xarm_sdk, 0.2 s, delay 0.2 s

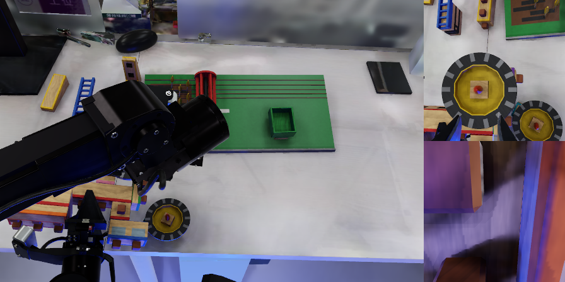R 263 201 115, 99 16 2, 2 -24 97, 31. L 304 117 206, 50 30 -81, 13 -95 -27, 28. Camera -1 -2 701, 57 1 -82, 8 -100 4
right.set_servo_cartesian([262.7, 200.9, 114.7, 89.0, -14.2, 99.6])
right.set_gripper_position(302)
left.set_servo_cartesian([304.1, 117.4, 206.2, -161.3, -31.1, -2.3])
left.set_gripper_position(273)

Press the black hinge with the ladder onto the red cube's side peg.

right.set_servo_cartesian([309.1, 213.2, 114.3, 89.5, -2.0, 95.4])
right.set_gripper_position(0)
left.set_servo_cartesian([317.9, 133.2, 213.4, -162.3, -30.6, -0.1])
left.set_gripper_position(269)
